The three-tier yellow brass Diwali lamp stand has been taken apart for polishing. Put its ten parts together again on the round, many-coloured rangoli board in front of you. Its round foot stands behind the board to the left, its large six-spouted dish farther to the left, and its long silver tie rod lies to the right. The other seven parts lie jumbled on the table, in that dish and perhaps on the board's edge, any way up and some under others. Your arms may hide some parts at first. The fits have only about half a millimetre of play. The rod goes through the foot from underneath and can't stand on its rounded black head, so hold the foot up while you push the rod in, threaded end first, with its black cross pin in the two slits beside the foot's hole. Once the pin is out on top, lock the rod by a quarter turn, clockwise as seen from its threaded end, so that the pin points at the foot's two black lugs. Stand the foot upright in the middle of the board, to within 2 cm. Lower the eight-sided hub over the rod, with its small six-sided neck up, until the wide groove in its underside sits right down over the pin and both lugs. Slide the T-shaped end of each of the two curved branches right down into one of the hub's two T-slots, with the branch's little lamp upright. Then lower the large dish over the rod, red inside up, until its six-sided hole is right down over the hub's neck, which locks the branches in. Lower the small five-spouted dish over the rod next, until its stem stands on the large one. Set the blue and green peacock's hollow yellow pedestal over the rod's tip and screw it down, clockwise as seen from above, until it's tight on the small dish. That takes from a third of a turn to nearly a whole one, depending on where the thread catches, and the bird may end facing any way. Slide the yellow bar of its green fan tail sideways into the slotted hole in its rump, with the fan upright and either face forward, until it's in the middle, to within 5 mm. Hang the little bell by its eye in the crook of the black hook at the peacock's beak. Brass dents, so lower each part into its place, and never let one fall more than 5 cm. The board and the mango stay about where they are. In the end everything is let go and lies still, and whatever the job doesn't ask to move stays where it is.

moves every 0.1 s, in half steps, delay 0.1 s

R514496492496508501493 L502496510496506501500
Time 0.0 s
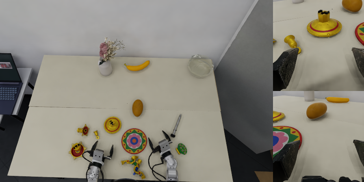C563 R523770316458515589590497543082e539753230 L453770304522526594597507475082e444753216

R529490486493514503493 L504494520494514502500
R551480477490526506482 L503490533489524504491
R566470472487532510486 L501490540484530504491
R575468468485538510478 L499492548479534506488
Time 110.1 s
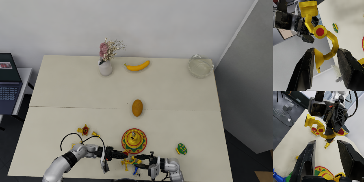C563 R493737275401508508502439579030e549749229 L486737281595529492476591534032e418701257

R487498490503492503500 L496494501499504492490
R493500494
R494502496
R496502495
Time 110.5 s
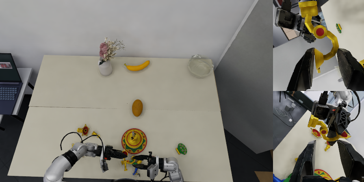C563 R492736274400507505500437577030e550748230 L486736282596525490480591535032e419701258

R496502495
R496502495
R497502497
hold
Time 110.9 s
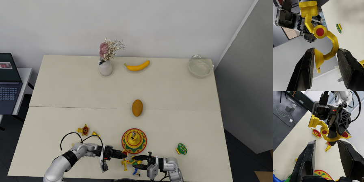C563 R492736274400507505499437578030e550748230 L486736282596525490480592535032e419701258

hold
hold
hold
R485500500
R472500500
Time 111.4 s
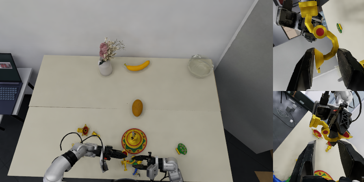C563 R491737274400507504499437578030e550748231 L486736282596524490481592534032e418701258

R473500502
R475500501
R477502501500500500500
R478500500
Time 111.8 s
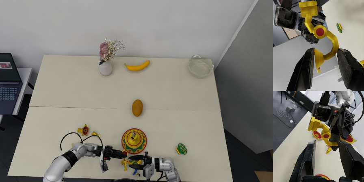C563 R487737274400507504499438578030e548749232 L486736282596524490481592534032e418701258

R481500501
R481500501
R487500501
R487498499
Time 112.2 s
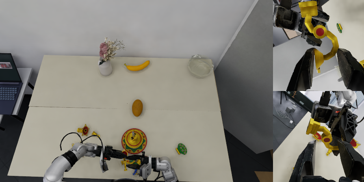C563 R484737274400506504499438578030e546750233 L486736282596524490481592534032e418701258

R485498500
R487498501
R494498500
hold
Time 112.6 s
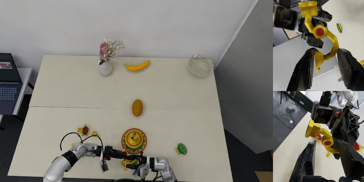C563 R482737274400507504499438578030e545750233 L486736282596524490481592534032e418701258

hold
hold
R497498499501500502470
R497498499501500502470
R499498498501500502484
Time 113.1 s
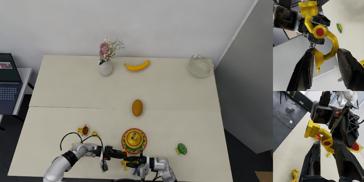C563 R482737274400506504499438578016e545751233 L486736282596524490481592534032e418701258

R499498498500500500485
R499498498500500500485
hold
hold
hold
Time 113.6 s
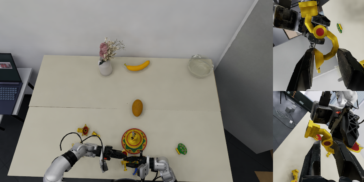C563 R482737274400507504499438578016e545751233 L485736281597524490481592534032e418701258

hold
L500500500500500500514
L500500500500500500511
L500500500500500500508
R501502504 L502502499
R501502504
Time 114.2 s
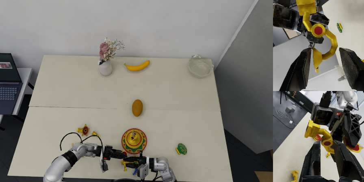C563 R481737274400506504499437578016e545751233 L486736282597524490481592534042e418701258

R501502504
L486496501
L473494502
L450490505
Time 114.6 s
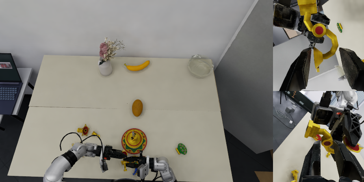C563 R481737274400506504499437578016e545751233 L485735282597524490481592534042e418701257

L438486507
L445490509489494500500
L462494508480488497500
R522494511500502500490 L475500508468482495500
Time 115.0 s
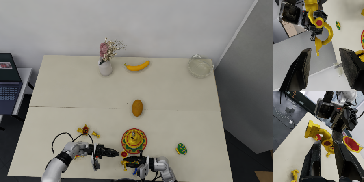C563 R482737274400506504499438578016e545750233 L476734283597523492481593531042e417700255

R540488521497506499490 L481502507462478491500
R560480532497510499490 L486504508465478492500
R568476535497514499490 L488504507467480494500
R571476538497514499490 L488504507473482496500
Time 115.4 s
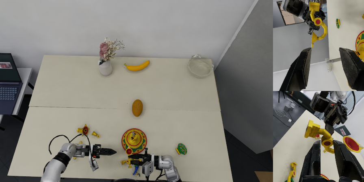C563 R489735278401507507501439579016e548749234 L473733285598518499483598510042e416701254

R570476541496514500490 L488506507473484496500
R572478545496516500490 L490506506474484495500
R572480547496518500490 L490506506473484496500
R552486533497514499490 L493504503481488497500
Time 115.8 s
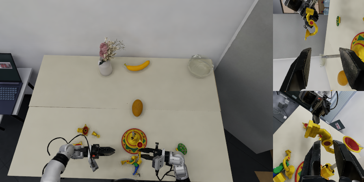C563 R500731285402509515507441580016e553745236 L472734286599515506485599494042e416701253

R540500547495516498490e520480513 L491504504481488497500
R535514561492520497490e514482520 L491506504477486496500
R537522576491526495490 L489504504473484496500
R525518552493520498490 L491504504481488497500
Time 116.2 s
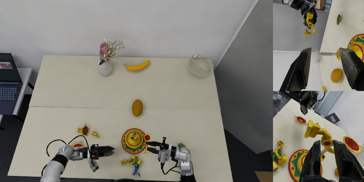C563 R508731294404510525515443581016e556742239 L471734287598514512488598481042e416701253

R524526555493520494490 L491504504481488497500
R523530564491524495490 L491506504479488495500
R525536578491528493490 L489506504474484495500
R520528555493520494490 L491506504480488497500
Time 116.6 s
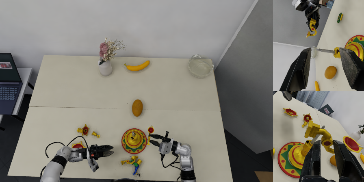C563 R511735304408513536525447581016e555742243 L470735288598513517493595470042e415702252

R496538545493516494490 L491504504480488497500
R473546541493516494490 L492504501477488496500
R461554548493518494490 L491504504474484495500
R477540533495512493490 L493502503483490496500
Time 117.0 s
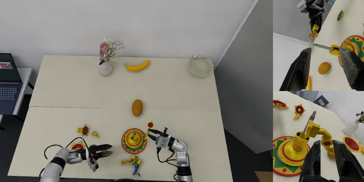C563 R509742312412516545532452581016e551743246 L468736289596514523497591458042e415702251

R472540528497510493490 L493502503481490495500
R462544528498510494490 L493502503476488494500
R450546531498510494490 L491502506474484493500
R455544528500510494490 L490502506469480493500
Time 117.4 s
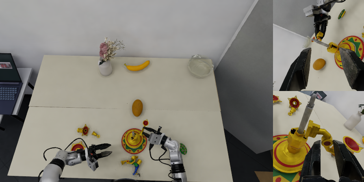C563 R502750317415519550537455581016e546745249 L467736290595515528503585447042e415701250

R461540526500510494490 L488506507467478492500
R477526518500506494490 L490504506474484495500
R491510510502502495490 L490506506474484495500
R497500503 L488506507470480495500
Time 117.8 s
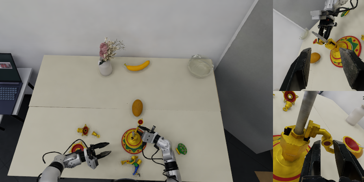C563 R496757321418522553540456580016e541746251 L465736291592517536512575435042e414700248

R497496503 L486508508462476491500
R497494503 L486508508460476490500
R497494503 L486510508458476491500
R496494501 L486510508458476493500
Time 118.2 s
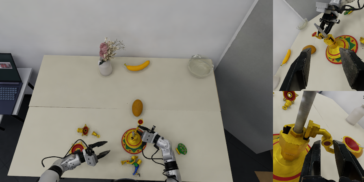C563 R496757321418523553540455580016e541746251 L463737293588521544524560424042e413699245

R498496501 L487510505458476493500
L489512504460476490500
L489512504460476490500
L489512504458476491500
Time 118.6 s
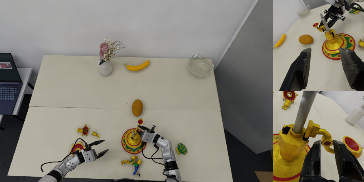C563 R496757321419523553540454580016e541746251 L460738295582528551538540417042e412698240

L487510505458476493500
L491510506458478493500
L491510506462480491500
L493510503463480493500
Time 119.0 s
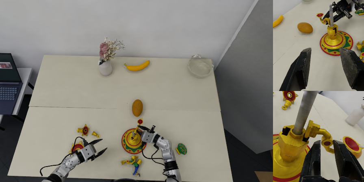C563 R496757321418522553540454580016e541746251 L458739296575536555553518417042e412697236

L493508503470484495500
L496506501477488496500
L498506501486494497500
L499502498495498498500
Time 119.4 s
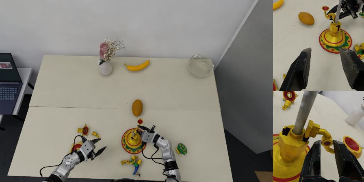C563 R496757321418522553539454580016e541746251 L456740297570543556562502421042e412696234

hold
hold
hold
R501504502
R501508502501500497490
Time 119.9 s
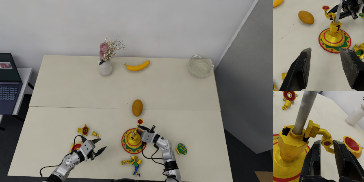C563 R496756321418522553539454580016e541746251 L456740297570543556562501422042e412696234

R503510501
R503508501
R502508499
R502512499
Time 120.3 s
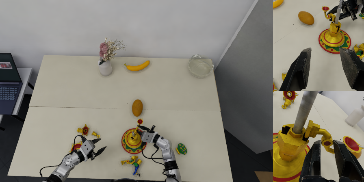C563 R496757321419523553539453579016e541746252 L456740297571543556562501422042e412696234

R502514499
R502516499
R502512499
R502508499
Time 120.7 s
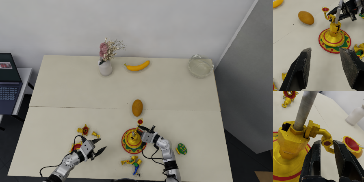C563 R496758321419523553539453579016e541746252 L456740297571543556562501421042e412696234

R500506500
R500506500
R500504500
hold
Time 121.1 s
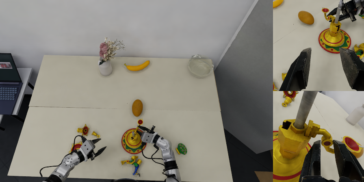C563 R496759321419523553539453579016e541746252 L456740297571543556562501421042e412696234

hold
R500508500
R500514500
R500512500
R500510500
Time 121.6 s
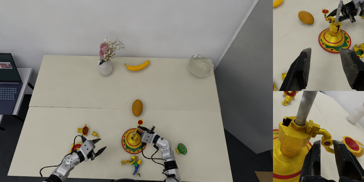C563 R496760321419523554539453579016e540746252 L456740297571543556562501421042e412696234

R500512500
R500512500
R502518499
R504524499
